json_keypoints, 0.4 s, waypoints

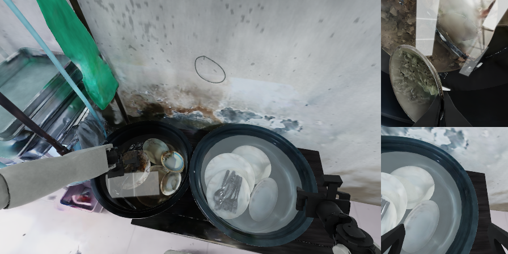R 391 -305 1099, 78 -10 -62, 1 -99 17, 89. L 447 464 861, 8 20 -98, -91 -39 -15, 4. Base. Head 8 55. Camera 151 67 1723, 57 8 -82, 14 -99 0
{"right": {"points": [297.1, -293.5, 1172.7, 390.4, -251.4, 1089.6, 391.4, -359.0, 1107.9]}, "left": {"points": [438.2, 439.6, 978.4, 436.7, 459.5, 859.5, 458.2, 468.7, 863.1]}, "base": [0.0, 0.0, 0.000], "head": [0.142, 0.965]}

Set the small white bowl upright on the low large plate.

{"right": {"points": [297.1, -293.5, 1172.6, 390.3, -251.4, 1089.5, 391.3, -359.0, 1107.7]}, "left": {"points": [423.4, 389.3, 987.0, 428.1, 402.7, 867.5, 442.8, 415.7, 871.2]}, "base": [-0.1, 0.1, 0.000]}
